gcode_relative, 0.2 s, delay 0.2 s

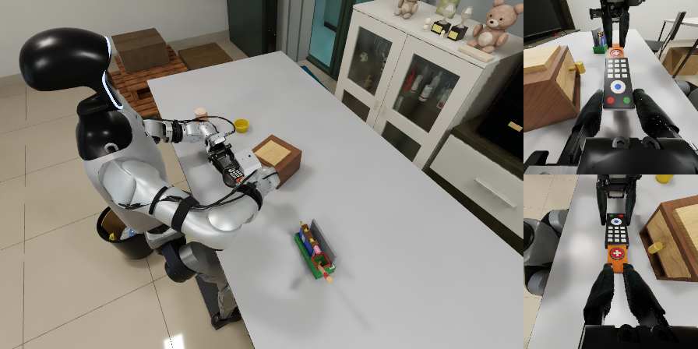R 269 -61 86, -4 67 -74, 100 8 2, 13. L 261 45 52, 10 -97 -23, -100 -9 -4, 38. Camera 63 -555 719, 31 59 -74, 89 -46 0

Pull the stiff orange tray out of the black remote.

T1 G91 G1 X0.2 Y-0.3 Z-0.2 A0.1 B0.0 C0.0 S26.2
T2 G91 G1 X-0.4 Y0.4 Z-0.4 A0.3 B0.1 C-0.1 S0.0
